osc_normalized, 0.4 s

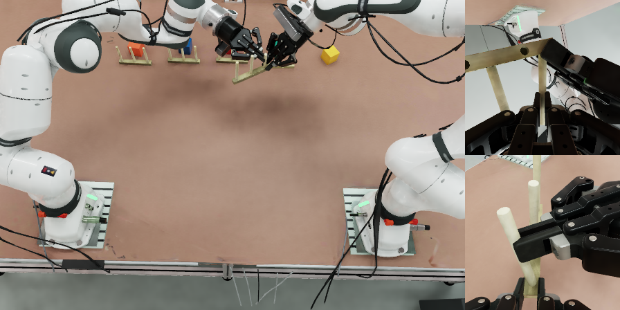R 426 -120 241, -34 61 -72, 87 49 0, 17. L 414 -98 294, -64 -76 -10, 73 -64 24, 8. Camera -315 0 1169, 40 -1 -91, 2 -100 2

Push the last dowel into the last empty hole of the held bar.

[-0.001, -0.002, -0.002, 0.000, 0.000, 0.000, 1.00, 0.026, -0.009, 0.004, 0.029, 0.082, -0.005, 0.99]
